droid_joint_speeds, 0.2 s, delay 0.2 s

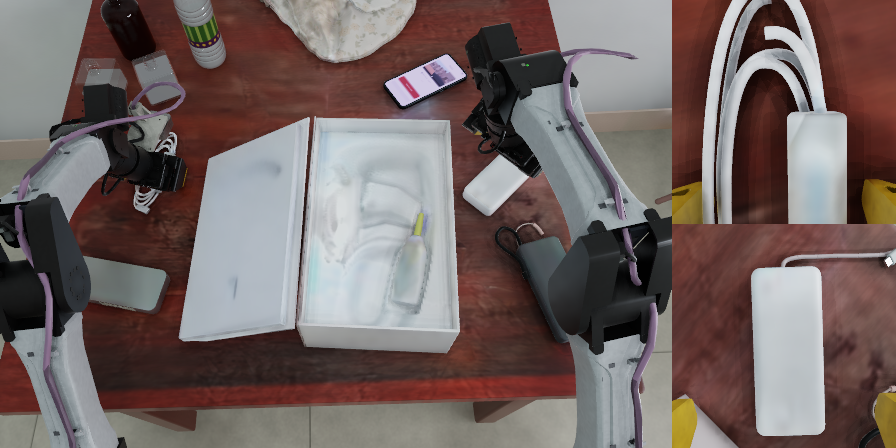R joints 14 134 131 -73 21 56, 508 -248 134, 31 -29 -91, -70 -71 -1, 80. L joints 7 135 104 -37 5 19, 535 361 15, 39 -4 -92, -22 -98 -4, 67. Camera 13 -15 846, 45 5 -89, 2 -100 -4

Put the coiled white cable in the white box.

[0.00, 0.00, 0.00, 0.00, 0.00, 0.00, 0.15, -0.01, 0.02, 0.04, -0.03, 0.00, 0.00, 0.39]
